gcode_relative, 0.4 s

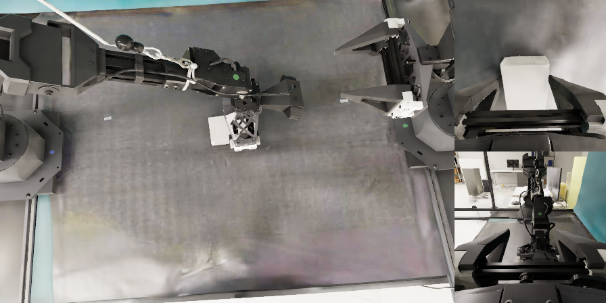R 1 -185 296, 0 100 0, 100 0 4, 67. L 28 -24 23, 1 -1 -100, -100 -6 -1, 67. Camera -282 13 816, 31 -1 -95, -7 -100 -1

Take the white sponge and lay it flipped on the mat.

T1 G91 G1 X0.0 Y0.0 Z0.0 A0.0 B0.0 C0.0 S67.1
T2 G91 G1 X-1.8 Y30.9 Z73.9 A0.0 B0.0 C0.0 S67.4
